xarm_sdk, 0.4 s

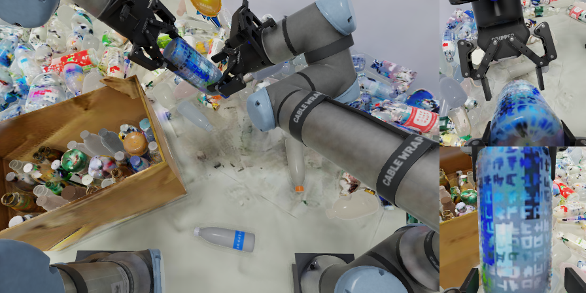R 493 12 445, 8 76 -64, 99 -10 0, 87. L 492 83 513, -6 -64 -77, -96 24 -13, 66. Camera 87 -17 961, 38 1 -93, 1 -100 0
right.set_servo_cartesian([492.9, 11.6, 445.4, 179.9, -50.0, 84.3])
right.set_gripper_position(844)
left.set_servo_cartesian([492.1, 83.0, 513.4, -170.6, -38.8, -109.7])
left.set_gripper_position(642)

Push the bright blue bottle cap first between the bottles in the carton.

right.set_servo_cartesian([472.3, -86.2, 400.6, 180.1, -39.0, 66.6])
right.set_gripper_position(850)
left.set_servo_cartesian([441.1, 210.4, 574.8, -173.9, -23.7, -118.6])
left.set_gripper_position(260)
